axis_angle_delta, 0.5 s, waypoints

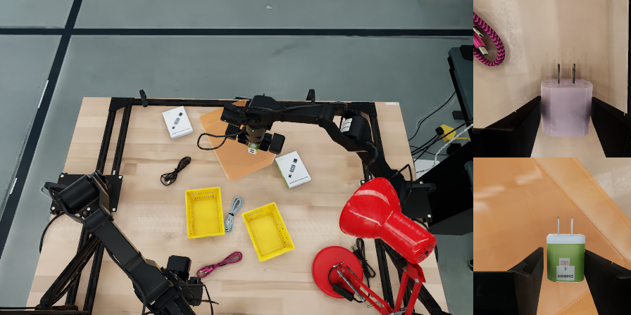R 177 -39 48, 11 -1 -99, -31 -95 -3, 32. L -297 173 25, -3 -10 -99, -99 12 2, 42. Camera -336 7 1023, 43 1 -90, 2 -100 0

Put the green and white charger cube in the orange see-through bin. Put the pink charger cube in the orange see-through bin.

right position: 0.0 0.1 -1.4; rotation: 0.93 0.17 0.33 0.3; gripper: 4.8
left position: 3.4 -0.9 5.1; rotation: 0.32 -0.31 0.90 1.3; gripper: 3.0
